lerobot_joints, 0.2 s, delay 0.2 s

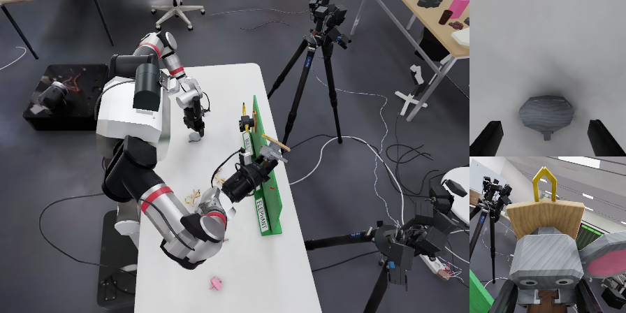R joints -68 -73 95 -119 74 63 22, 429 -114 393, 83 54 15, 44 -78 45, 56. L joints -23 77 -65 -107 44 38 -7, 145 358 49, -1 -3 -100, 68 -73 1, 86. Camera 231 -695 1285, 7 57 -82, 99 -13 0
{"right_j1.pos": -68.2, "right_j2.pos": -72.7, "right_j3.pos": 94.5, "right_j4.pos": -118.7, "right_j5.pos": 73.9, "right_j6.pos": 62.7, "right_j7.pos": 21.7, "right_grip.pos": 64, "left_j1.pos": -23.2, "left_j2.pos": 77.0, "left_j3.pos": -65.0, "left_j4.pos": -106.8, "left_j5.pos": 43.7, "left_j6.pos": 38.0, "left_j7.pos": -6.8, "left_grip.pos": 99}

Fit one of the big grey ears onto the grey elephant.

{"right_j1.pos": -68.2, "right_j2.pos": -72.7, "right_j3.pos": 94.5, "right_j4.pos": -118.7, "right_j5.pos": 73.9, "right_j6.pos": 62.7, "right_j7.pos": 21.7, "right_grip.pos": 17, "left_j1.pos": -23.6, "left_j2.pos": 72.2, "left_j3.pos": -66.1, "left_j4.pos": -100.4, "left_j5.pos": 43.6, "left_j6.pos": 36.4, "left_j7.pos": -4.8, "left_grip.pos": 100}
